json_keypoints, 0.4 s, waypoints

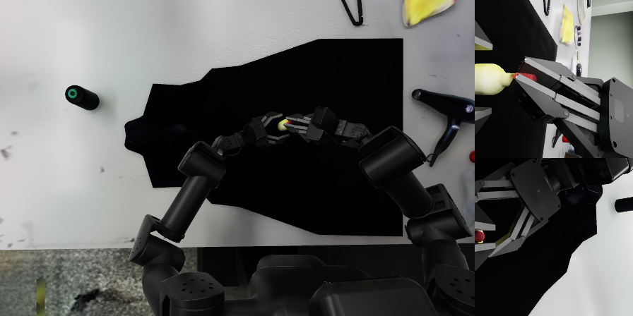R 393 -26 174, 24 66 -71, 94 -34 0, 14. L 390 -14 118, 33 -91 -26, -94 -34 0, 61. Camera 287 202 968, 0 -9 -100, 2 -100 9
{"right": {"points": [363.8, -105.6, 258.9, 376.7, -20.5, 173.5, 408.6, -32.0, 173.7]}, "left": {"points": [350.6, 95.0, 148.8, 351.8, -27.8, 117.7, 428.1, -0.2, 117.5]}}

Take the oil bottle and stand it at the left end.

{"right": {"points": [364.0, -105.8, 258.8, 383.3, -23.0, 173.6, 402.1, -29.7, 173.6]}, "left": {"points": [355.1, 84.7, 145.9, 358.8, -37.3, 114.9, 430.3, -11.3, 114.6]}}
